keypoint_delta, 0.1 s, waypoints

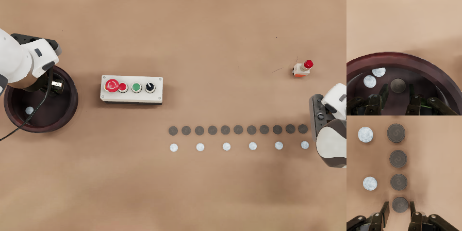R 459 874 127, 0 100 0, -1 0 100, 38. L -345 845 233, 1 100 1, 99 0 -17, 38. Camera 892, 2 98 18, 100 -2 0

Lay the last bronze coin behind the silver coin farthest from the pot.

R500500501500500498500500498 L499498499503499499494499500
